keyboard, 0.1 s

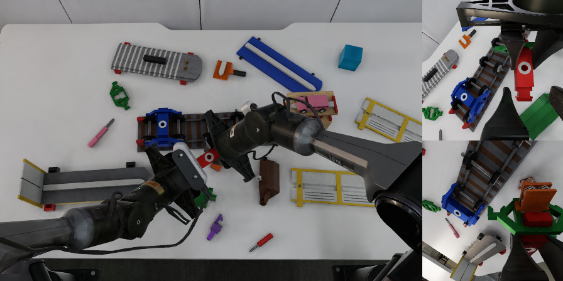R 3 719 266, -41 91 9, 55 33 -77, 26. L -46 696 225, 43 67 61, 56 33 -76, 51. Camera 845, -1 92 38, 100 1 0

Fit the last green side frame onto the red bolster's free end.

R> x26
